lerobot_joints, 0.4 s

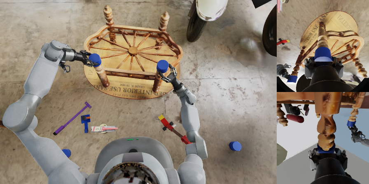R joints -38 67 19 57 -128 -32 59, 639 -188 475, 62 63 46, -71 70 0, 75. L joints -32 -44 69 -53 127 -26 -59, 691 248 464, 29 -54 -79, 86 51 -3, 75. Camera 149 -5 1426, 31 -3 -95, -1 -100 2
{"right_j1.pos": -38.4, "right_j2.pos": 66.5, "right_j3.pos": 18.5, "right_j4.pos": 56.9, "right_j5.pos": -128.0, "right_j6.pos": -32.1, "right_j7.pos": 59.2, "right_grip.pos": 77, "left_j1.pos": -31.8, "left_j2.pos": -44.1, "left_j3.pos": 69.0, "left_j4.pos": -53.1, "left_j5.pos": 127.0, "left_j6.pos": -25.8, "left_j7.pos": -58.6, "left_grip.pos": 77}

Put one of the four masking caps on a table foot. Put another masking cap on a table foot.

{"right_j1.pos": -38.0, "right_j2.pos": 68.7, "right_j3.pos": 21.1, "right_j4.pos": 54.1, "right_j5.pos": -129.7, "right_j6.pos": -32.5, "right_j7.pos": 61.8, "right_grip.pos": 66, "left_j1.pos": -30.6, "left_j2.pos": -44.6, "left_j3.pos": 69.0, "left_j4.pos": -52.6, "left_j5.pos": 126.8, "left_j6.pos": -24.8, "left_j7.pos": -57.8, "left_grip.pos": 66}
